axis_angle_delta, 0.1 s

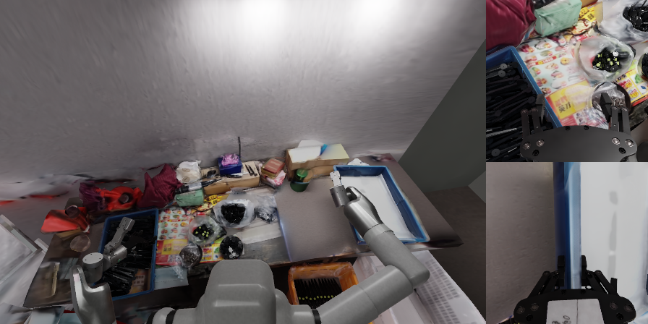R 534 -509 224, 43 -47 -77, 0 -86 52, 17. L 357 426 238, 73 -33 -59, -37 -93 6, 70. Camera -93 -8 1206, 67 1 -74, -1 -100 -1

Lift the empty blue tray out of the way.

right position: 0.7 -5.8 -0.9; rotation: 0.02 0.30 -0.95 1.6; gripper: 0.0
